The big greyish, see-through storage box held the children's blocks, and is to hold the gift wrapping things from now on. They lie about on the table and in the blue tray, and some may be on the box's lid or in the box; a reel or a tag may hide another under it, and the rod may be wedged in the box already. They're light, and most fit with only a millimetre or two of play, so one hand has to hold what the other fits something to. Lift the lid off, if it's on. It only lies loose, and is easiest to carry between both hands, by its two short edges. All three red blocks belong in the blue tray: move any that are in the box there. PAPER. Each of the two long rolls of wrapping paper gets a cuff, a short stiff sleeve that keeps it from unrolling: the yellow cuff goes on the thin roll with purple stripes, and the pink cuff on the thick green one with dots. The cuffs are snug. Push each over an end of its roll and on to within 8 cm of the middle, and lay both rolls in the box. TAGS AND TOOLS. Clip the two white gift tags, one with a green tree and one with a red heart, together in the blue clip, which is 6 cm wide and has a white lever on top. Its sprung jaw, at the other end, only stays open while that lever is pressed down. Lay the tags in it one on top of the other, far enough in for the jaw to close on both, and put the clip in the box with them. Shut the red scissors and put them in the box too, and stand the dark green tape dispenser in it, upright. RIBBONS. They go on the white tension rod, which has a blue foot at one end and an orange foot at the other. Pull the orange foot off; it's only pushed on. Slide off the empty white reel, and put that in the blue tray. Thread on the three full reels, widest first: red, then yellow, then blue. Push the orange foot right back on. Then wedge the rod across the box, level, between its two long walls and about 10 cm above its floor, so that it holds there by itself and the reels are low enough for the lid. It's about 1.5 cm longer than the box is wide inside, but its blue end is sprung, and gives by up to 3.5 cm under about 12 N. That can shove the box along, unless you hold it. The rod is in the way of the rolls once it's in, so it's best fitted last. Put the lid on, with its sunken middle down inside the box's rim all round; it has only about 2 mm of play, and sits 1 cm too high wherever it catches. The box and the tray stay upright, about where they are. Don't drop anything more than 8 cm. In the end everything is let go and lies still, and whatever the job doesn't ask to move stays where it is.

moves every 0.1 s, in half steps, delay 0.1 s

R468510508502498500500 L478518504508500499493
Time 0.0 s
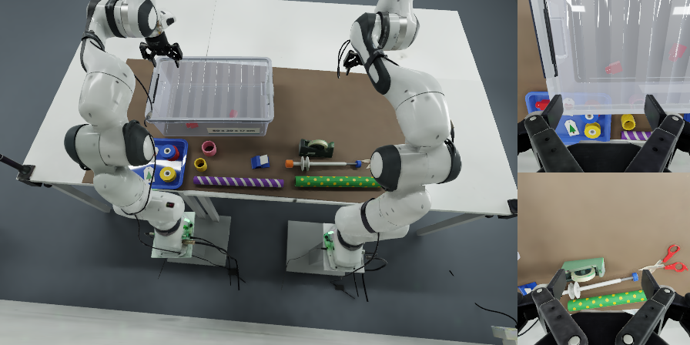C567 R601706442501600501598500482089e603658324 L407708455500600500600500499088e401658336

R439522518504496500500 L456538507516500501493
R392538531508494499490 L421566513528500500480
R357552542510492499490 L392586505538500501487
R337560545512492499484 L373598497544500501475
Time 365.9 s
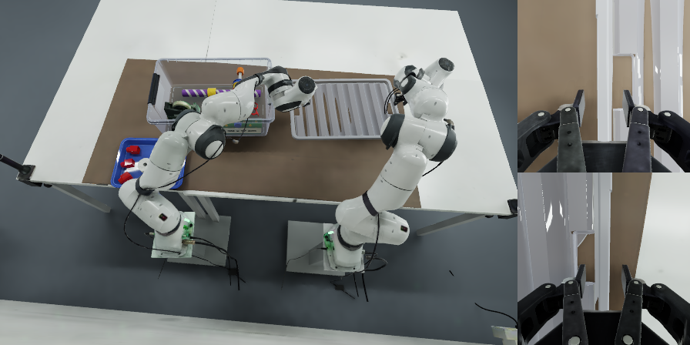C567 R688783470499598521600500503045e628683360 L546781464499591541600500502044e449700372

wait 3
R498516502 L503520508
R496536506 L501540516
R497550510 L502558524
R499560514 L506570532
R501546512 L512558527
R503528510 L517540521
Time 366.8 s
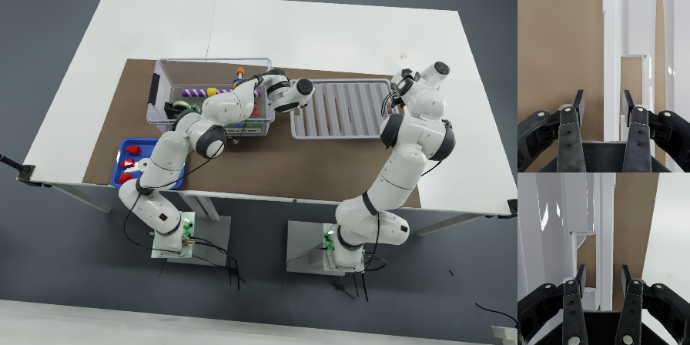C567 R687790471499598520600500503045e628685361 L543788466498592540600501502044e449701373

R505510508 L521520519
R505498508 L521508517
R503494508 L521504517
R503496508 L521506515
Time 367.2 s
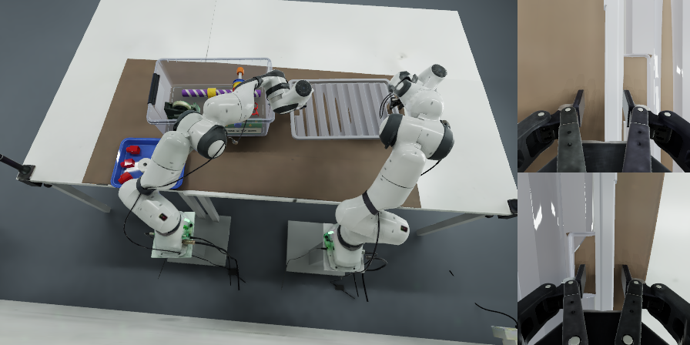C567 R687791471499598521600500503045e629686362 L544789467498592540600501503044e450703374

R502498506 L519508513
L517506509
R502504502498500502460 L513502507500500498460
R500504500498500502460 L506498506500500500460
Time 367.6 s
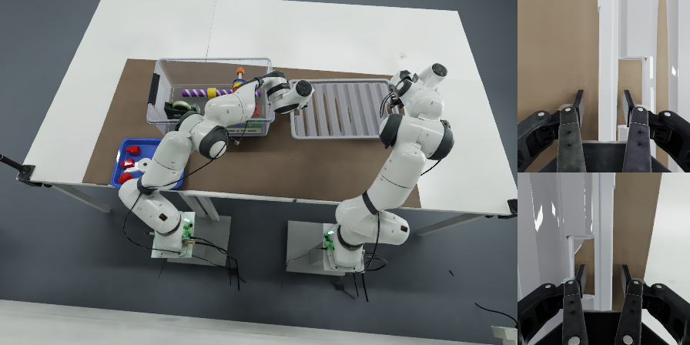C567 R687791472500598521600500503044e629686362 L546791468500592540600499503044e450706374

R500504500498500502460 L500494504500500500460
R500502500498500500474 L496496500500500502470
R496502500498500500480 L498496496500500500479
R496502498500500500480 L498496496500500500479
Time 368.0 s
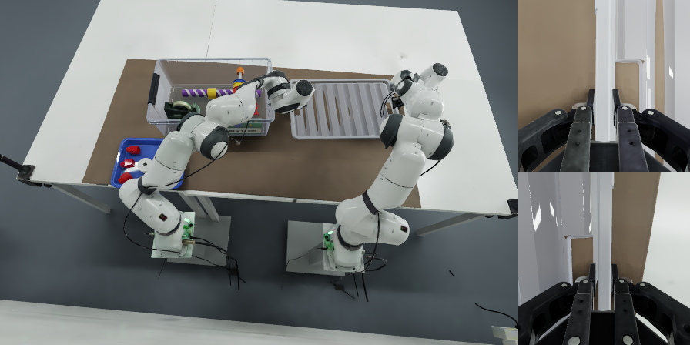C567 R688791472499598521600500503021e629687362 L546791469500591541600499503021e451707374

R496502498500500500480 L498496496500500500479
R496502498 L498496496
R496502498 L498496496
R496502498 L498496496
R496502498 L498496496
R496502498 L498496496
R496502498 L498496496
R496502498 L498496496
R496502498 L498496496
R496502498 L498496496
R496502498 L498496496
R496502498 L498498496
L498498496
hold
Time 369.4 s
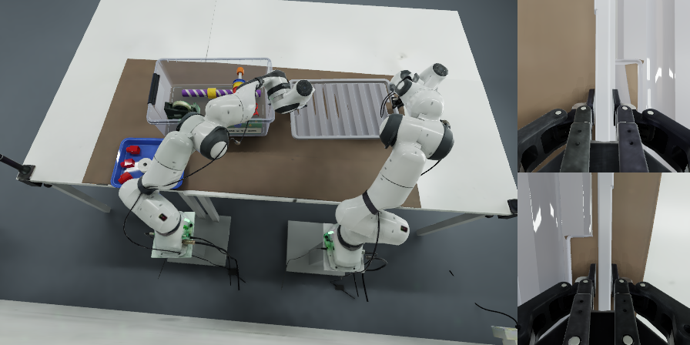C567 R688791472499598521600501503020e629687362 L546790469500591541600499502021e451706374

hold
hold
hold
hold
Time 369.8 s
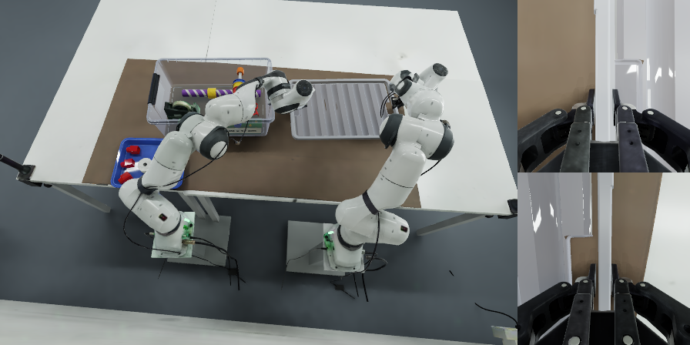C567 R687791472499598521600501503020e629686362 L546790468500591540600499502021e451705374

R500466498 L500468502
R500434498 L500434502
R500380498 L500382502
R502330496 L500338500
R500296494 L500310500
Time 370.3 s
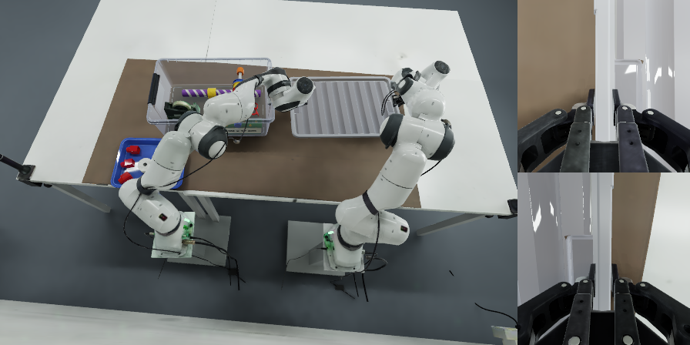C567 R687783473498598522600501504021e628684360 L545779469499591542600500503020e449701372

R499284488 L500302498
R479292485496502496490 L478316498494502496490
R459306485494502496490 L458334497494502496490
R419342486494504496490 L416372498492502497490
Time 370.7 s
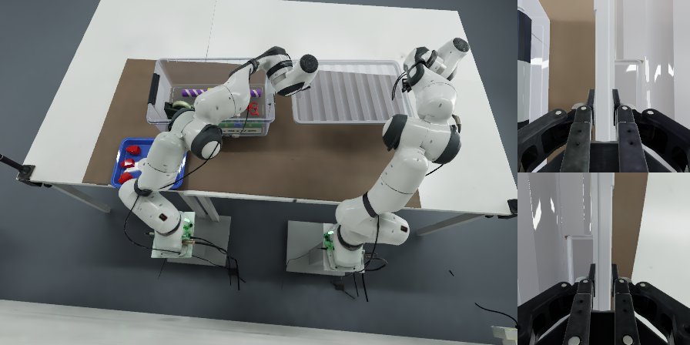C567 R683753473496597523600503504021e625677354 L542749469499590543600500503020e445691368

R383372486494504494490 L380400498492502497490
R349416484494504494490 L345444495492502497490
R328446480496502494490 L327474488494502496490
R320468472496502494490 L318496480494502496490
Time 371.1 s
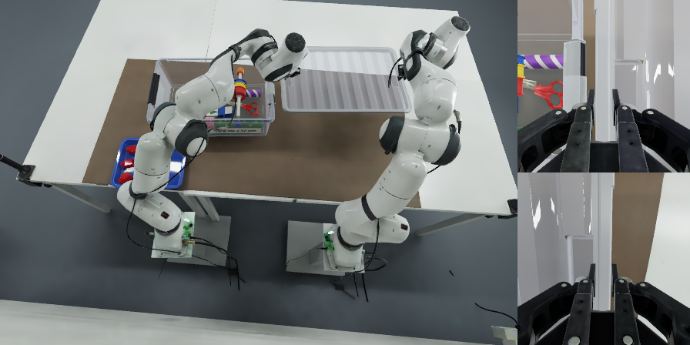C567 R663739475496598521600503504021e618671350 L522735471499591542600500503020e433679362

R321478466498502496490 L318506474
R323478464 L320508472
R325476466 L324506474
R327472468500504494490 L324502478
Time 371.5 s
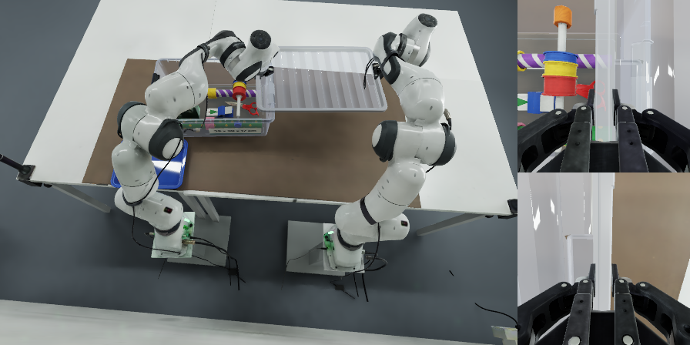C567 R634740474496598519600503505021e610667344 L493736470498591540600500503020e418666351

R328470472502504494490 L326500482
R330470474502504496490 L329496486
R334470477504504496490 L331494488
R336468481504504496490 L335492491
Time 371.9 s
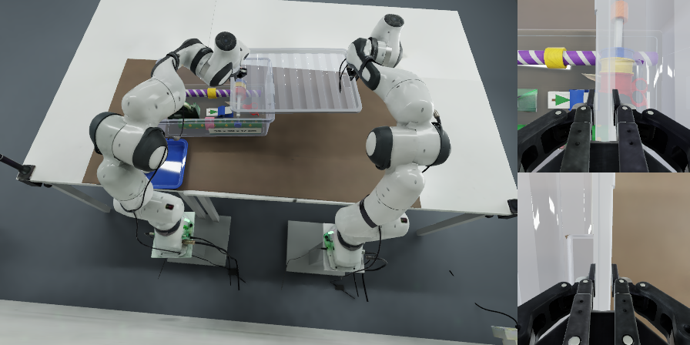C567 R605740472496598518600503505021e604664341 L464737468498592540600501504021e410659338

R338468483506504496490 L335490493
R339466487506504496490 L337490495
R339466489506504496490 L337488497
R339464493506504496490 L338488501502504496490
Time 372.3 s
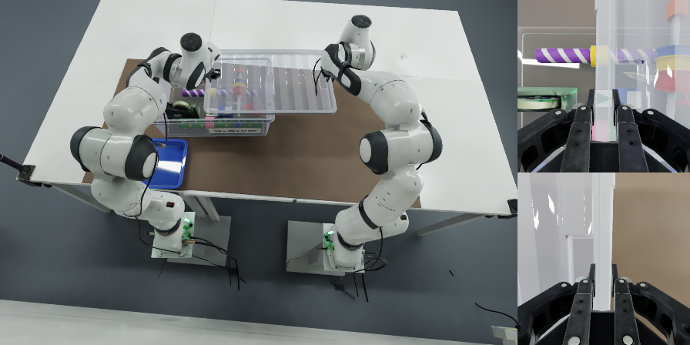C567 R577740470496598518600503504021e598664340 L436738466498592539600501503021e405657328

R340464501506504496490 L338486503504502496490
R340466509506504494490 L338486507504502494490
R341468515504504494490 L338486509504502494490
R339470519504504496490 L338484511504504494490
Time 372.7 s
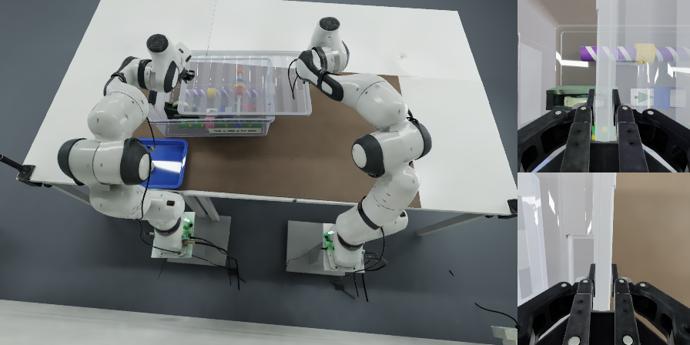C567 R550740466497598518600503504021e592666341 L409738464498592539600501503021e401656323

R337470523504502496490 L337482513504502494490
R347476527506504496490 L347486517504502496490
R356482528506504496490 L355492520506504496490
R404504531506504496490 L403512523506504496490
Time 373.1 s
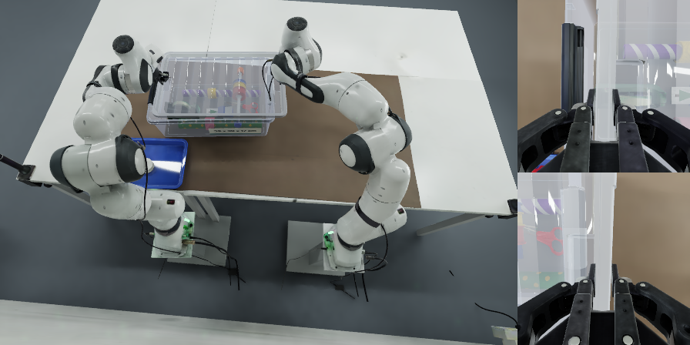C567 R524740465496598518600503505021e584671347 L382739462498592538600501504021e398656322

R446524532506504496490 L446532528506504496490
R486518533506506496490 L486528535506504496490
R508502534506506496490 L507514540504504496490
R512484531508508495490 L511496541506504496490
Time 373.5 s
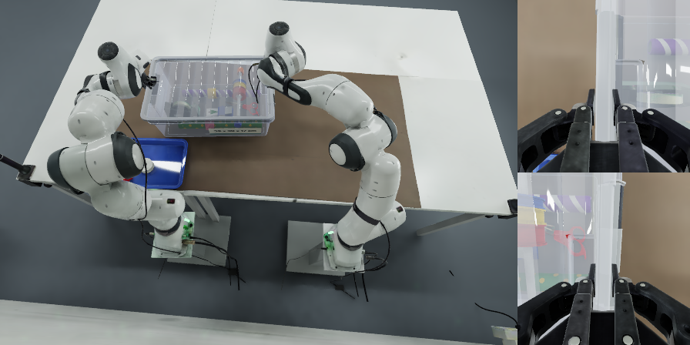C567 R515746465497599516600503506021e580675351 L374745461498593538600501504021e397656323

R512472531510508495490 L511484541506506496490
R512468529510506497490 L511480539506506496490
R512470527510508497490 L511480537506506496490
R510476523508506497490 L510484533504504498490
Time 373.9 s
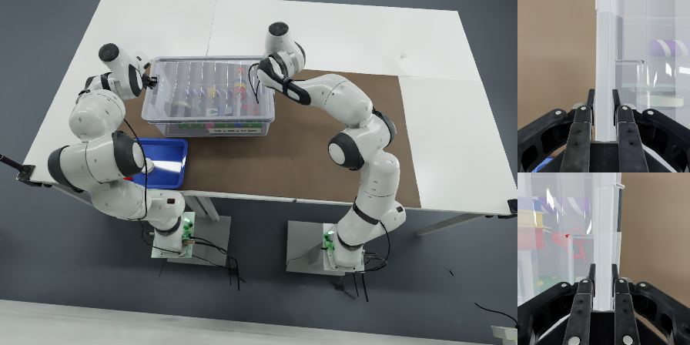C567 R516745467497598518600502505021e580676352 L374744462499592540600500503021e397656324

R509486515504506498490 L508490528
R505494510 L505496518
R502500504 L501500508
R498504500
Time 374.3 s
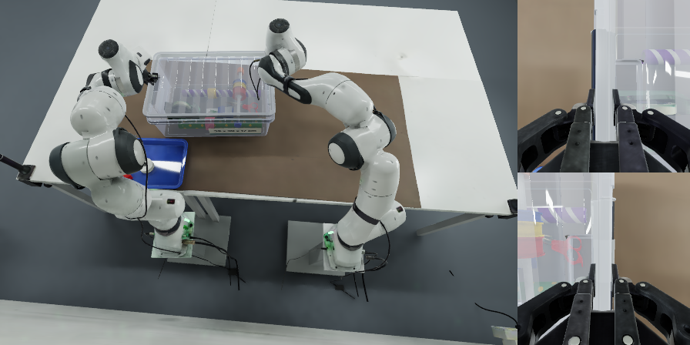C567 R517743469499598520600501503020e580676352 L376743466500591541600499502021e397657326

R496502498 L496502494
R498500496 L495500492
R498500496 L497498492
L499498492
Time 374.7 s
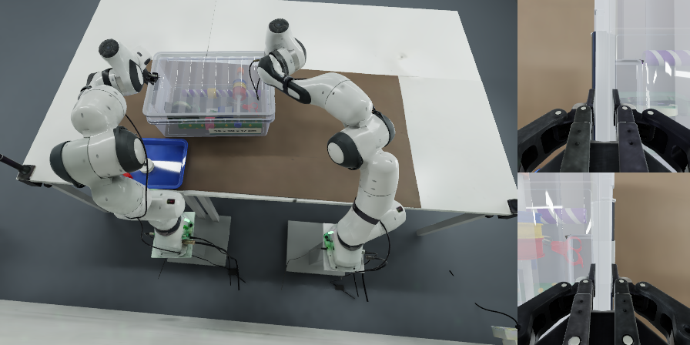C567 R517743469499598520600501502020e579677353 L375743467500591541600499502021e397657327

L499498492
L500498494
L500498494
L500498494
L502498494
L502498494
L502498494
L502498494
L502498494
L502498494
R502508498 L502510494
R504516498502500502490 L501522492502498500490
R504524498 L502530494
R504532498 L502534496
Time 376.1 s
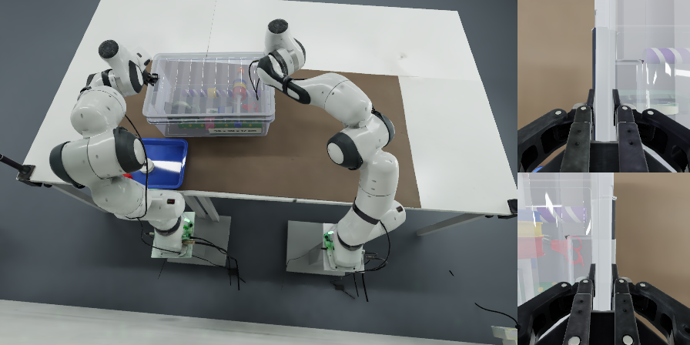C567 R517744469499598519600501502020e579677353 L375745465500592540600499502021e397657327

R504532500 L500534500
R504532500 L500534504
R504522502 L501524508
R504512502 L501516510
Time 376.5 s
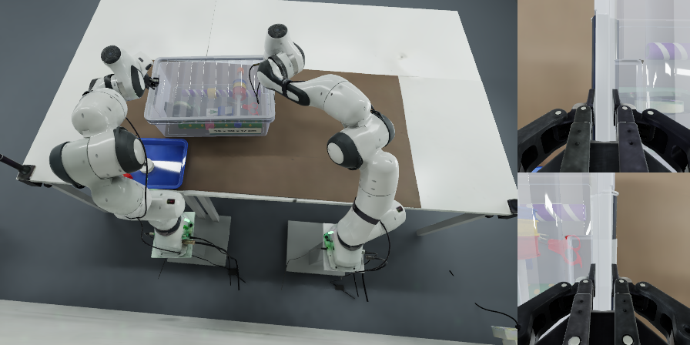C567 R517749468499598519600501503020e579677353 L375749464500592540600499503021e397657327

R504506502 L501510512
R504502502 L501508514
R504502502 L501508514
R504502502 L501508514
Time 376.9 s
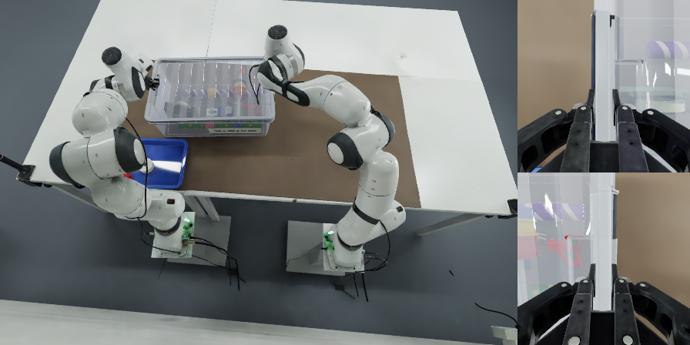C567 R517749469499598519600501503020e579677353 L375749464500592540600499503021e397657327

R504508500 L501514512
R504510498 L501518510
R502512496 L501522508
R502516496 L499526508
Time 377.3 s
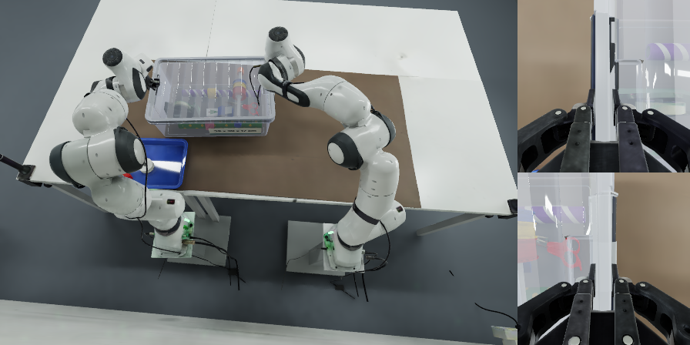C567 R517750469498598521600501502021e579676353 L375750464499591541600499503021e397657327

R502518496 L499530508
R502522496 L499532510
R502518494 L499532508
R501518492 L498530506
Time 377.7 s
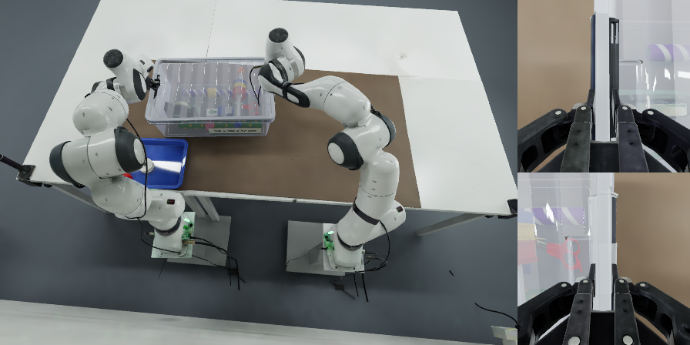C567 R517751470498598522600502502021e579676352 L375750465499591542600500503021e397657327

R501518492 L498530506
R501518492 L498530504
R501518492 L498530504
R501518492 L498530504
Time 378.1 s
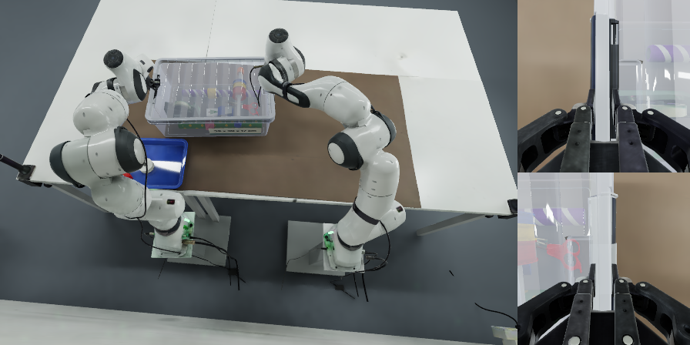C567 R517751470498598522600502502021e580676352 L375750465499591542600500503021e397657327

R501516492 L500530504
R503516492 L500530502
R503508492 L500524500
R503508492 L500524500
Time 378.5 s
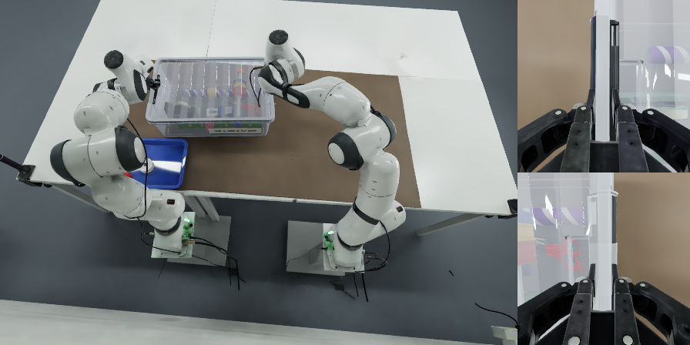C567 R517752469498597522600502502021e580676352 L375751465499590543600499503021e397657328

R503508492 L500524498
R503508492498498500524 L500524498498502500523
R503508492498498500524 L500524498498502500523
R503508492498498500524 L500524498498502500523
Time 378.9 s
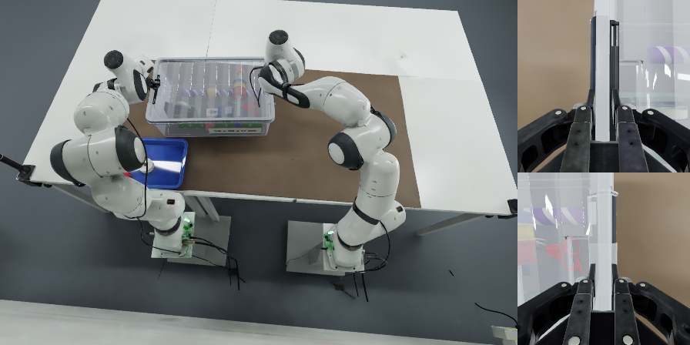C567 R517753469498598522600502502030e580676352 L375752465500590543600499503027e397657328

R502502496498498500514 L498518500498500500517
R500494500 L502516498
R500494502 L504516498
R500494502 L504516498
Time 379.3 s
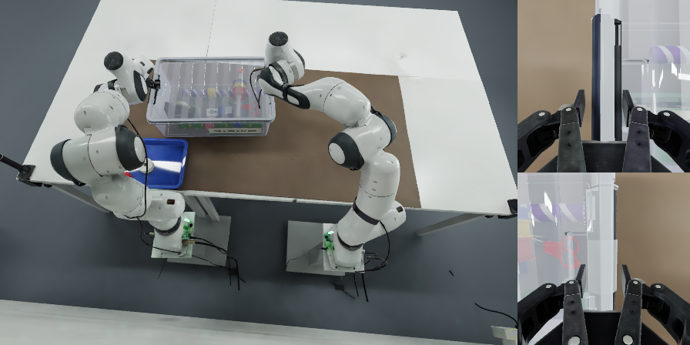C567 R517754468498598521600502502044e580676352 L375752466499590543600499503043e397657328

R500494502 L504516498
R500494502 L504516498
R500494502 L504516498
R500494502 L504516498
R500496502 L504516498
R502474498 L505492492
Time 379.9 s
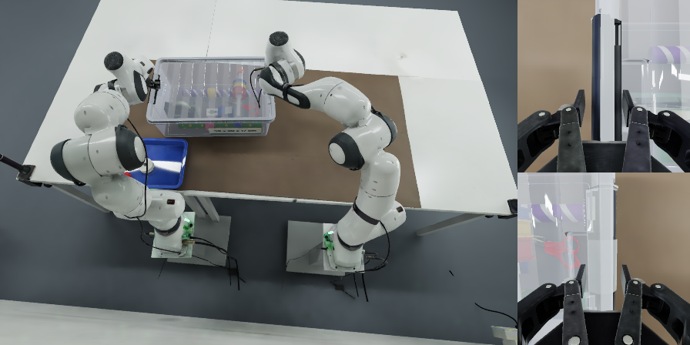C567 R517753468498598521600502502044e580676352 L375752466499590543600499503043e397657328

R502452496 L505468488
R511418483 L494434474
R518396471 L485400459
R527392458 L469372450
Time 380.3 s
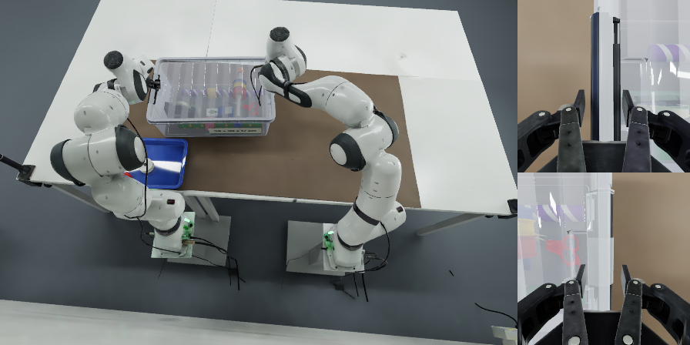C567 R519745467499598522600501503044e581673349 L375750464501591541600498502043e396657326

R535396450 L452358441
R533420452 L446370442
R529444456 L448390445500498506500
R518476469 L459424459501498508500
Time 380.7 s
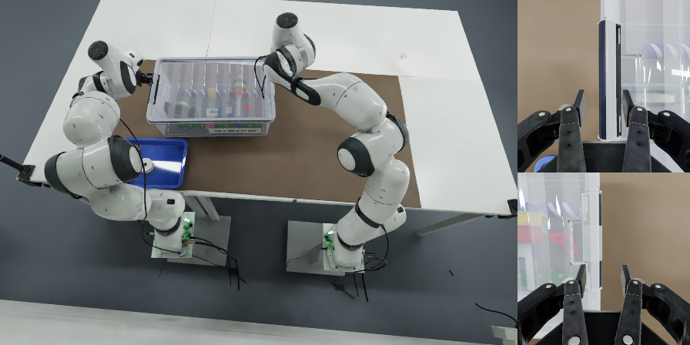C567 R524728461499597522600501503044e584668343 L371736459503591542600496502043e396656318

R509496481 L470448472501500508500
R501510490 L477464482501500508500
R498512494 L477470484499500508500
R498510496 L477470484498498506500
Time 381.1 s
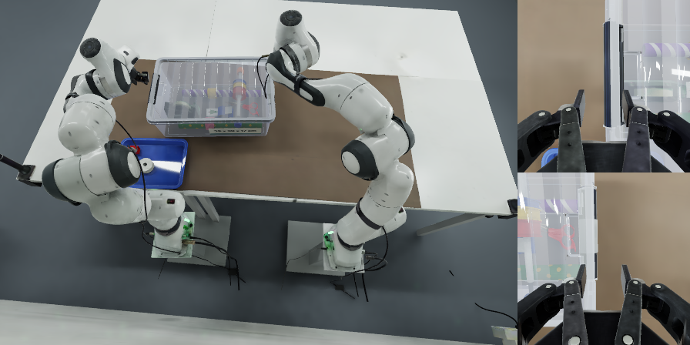C567 R525727459499598522600500503044e586666341 L371733457503591542600496502043e396656315

R496508496 L477470484498498506500
R498506498 L479468485
L487474487
L495482490
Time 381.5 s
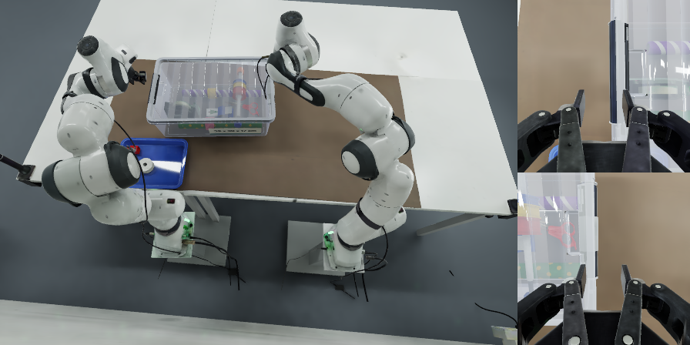C567 R525728458498598520600501503044e586666341 L368730456500591541600499501043e396656314

L502494496
hold
L504506502
L504508502
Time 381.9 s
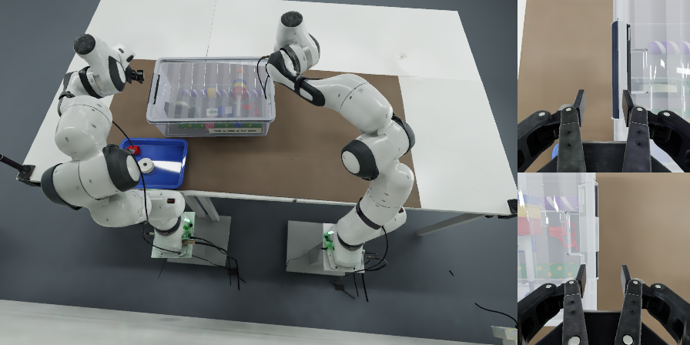C567 R525728459498598521600502503044e586666341 L367728455500591542600499502043e396656312

L502508502
L502506502
L500506502
L498504504
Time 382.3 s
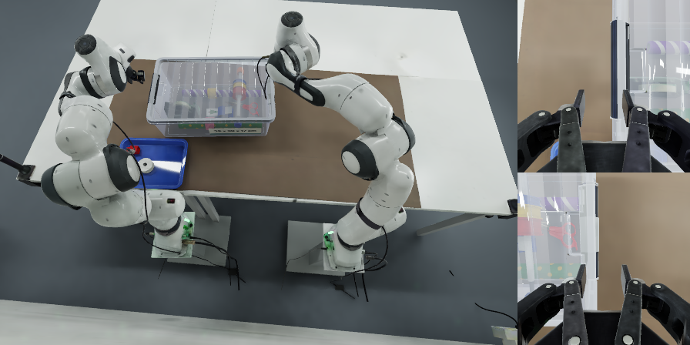C567 R525728459498598521600502503044e586666340 L368729455500591541600499503043e396656312

L498502504
L498500504
L498500504
L498500504
L498500504
L498500504
L498500504
L498500504
L498500504
L498502504
hold
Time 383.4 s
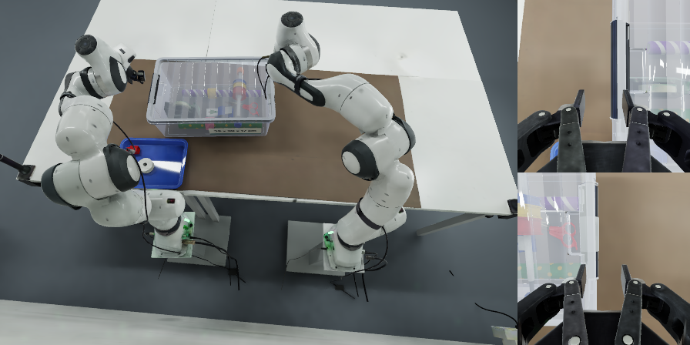C567 R525728459498598521600502503044e586666340 L368729455500591541600499503043e396656313

hold
hold
hold
hold
